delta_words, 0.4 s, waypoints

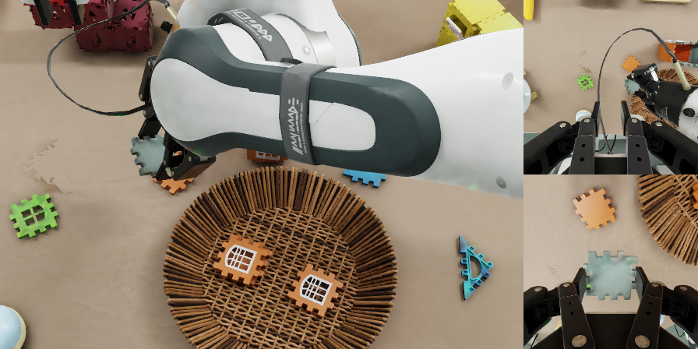R -121 752 469, -39 92 -6, 39 11 -92, 54. L -191 554 505, 1 100 -1, 100 -1 -2, 28. Camera 867, 0 86 51, 100 0 0

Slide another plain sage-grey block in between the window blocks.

R right 43 up 24 near 59 tipnear 3 cw 8 tipleft 22 close 40 L right 60 down 4 near 55 tipaway 1 ccw 2 tipleft 1 open 1
